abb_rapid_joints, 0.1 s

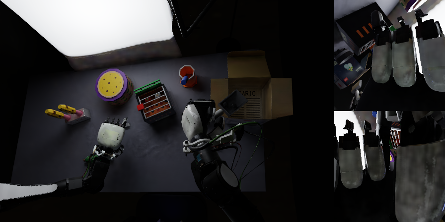R joints 2 -30 34 -31 -32 -87, 438 -269 226, 19 -22 -96, -77 -64 0, 17, tips 40 92 66, 43 49 71, 22 73 5, 37 71 -9, 48 71 -25. L joints 42 -69 40 -62 -68 138, 412 113 59, 15 -42 -89, 94 -21 26, 88, tips 39 -130 73, 40 -15 78, 22 -72 11, 34 -72 -3, 47 -70 -18. Camera 312 -245 867, 22 19 -96, 0 -98 -20
T_ROB_R: MoveAbsJ [2.5,-30.3,34.1,-31.1,-31.8,-87.3], vmax, fine, tool0;
T_ROB_R: g_MoveTo 17.3;
T_ROB_R: Set_thumb [40.3,92.3,66.2];
T_ROB_R: Set_index [42.8,48.8,71.3];
T_ROB_R: Set_middle [22.1,73.5,4.7];
T_ROB_R: Set_ring [36.7,71.3,-9.1];
T_ROB_R: Set_little [48.2,70.6,-25.4];
T_ROB_L: MoveAbsJ [41.9,-69.1,40.1,-62.5,-67.9,138.1], vmax, fine, tool0;
T_ROB_L: g_MoveTo 88.3;
T_ROB_L: Set_thumb [38.8,-130.5,73.2];
T_ROB_L: Set_index [39.6,-15.1,78.2];
T_ROB_L: Set_middle [22.0,-72.3,10.9];
T_ROB_L: Set_ring [34.4,-71.7,-3.3];
T_ROB_L: Set_little [47.1,-70.2,-18.1];

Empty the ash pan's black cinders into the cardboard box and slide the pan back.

T_ROB_R: MoveAbsJ [14.0,-31.0,40.6,-19.3,-42.3,-95.4], vmax, fine, tool0;
T_ROB_R: g_MoveTo 0.0;
T_ROB_R: Set_thumb [40.3,92.4,66.2];
T_ROB_R: Set_index [42.8,48.7,71.4];
T_ROB_L: g_MoveTo 93.0;
T_ROB_L: Set_thumb [39.0,-129.9,73.2];
T_ROB_L: Set_index [39.7,-15.6,78.2];
